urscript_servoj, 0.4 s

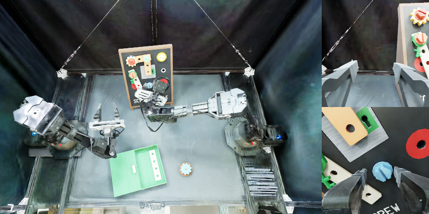R joints -4 31 -7 -74 76 142, 229 28 167, 93 6 -35, -12 -87 -47, 39. L joints -23 13 43 67 110 33, 103 222 205, 99 11 8, 12 -99 -3, 50. Camera -286 -20 962, 44 -1 -90, -1 -100 0
servoj([-0.0696, 0.5386, -0.1233, -1.2850, 1.3253, 2.4748]) # right
rq_move(88) # right
servoj([-0.4064, 0.2328, 0.7473, 1.1621, 1.9224, 0.5761]) # left
rq_move(37) # left

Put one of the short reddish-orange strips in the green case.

servoj([-0.0615, 0.4355, -0.2349, -1.1946, 1.3689, 2.2572]) # right
rq_move(86) # right
servoj([-0.3200, 0.2267, 0.5603, 1.2957, 1.9335, 0.7747]) # left
rq_move(38) # left
